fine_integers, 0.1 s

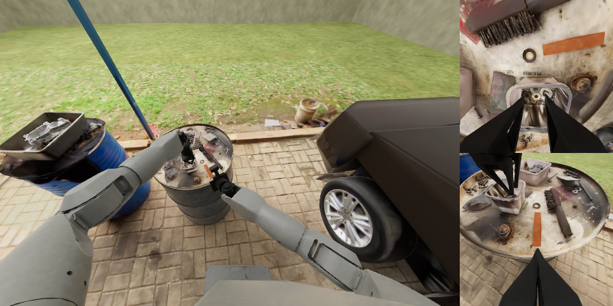R 583 154 56, 69 44 -57, 55 -84 1, 0. L 698 313 63, 3 -6 -100, -94 -34 -1, 35. Base. Head 0 51. Camera 159 60 815, 62 1 -78, 1 -100 0
58318,15447,5555,-24718,-7384,-12867,0,69761,31292,6348,25408,-17845,934,3525,0,0,0,0,8952

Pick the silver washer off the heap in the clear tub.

58352,15514,5635,-24690,-7423,-12881,0,69760,31309,6361,25422,-17839,931,3573,-19,22,6,0,8950
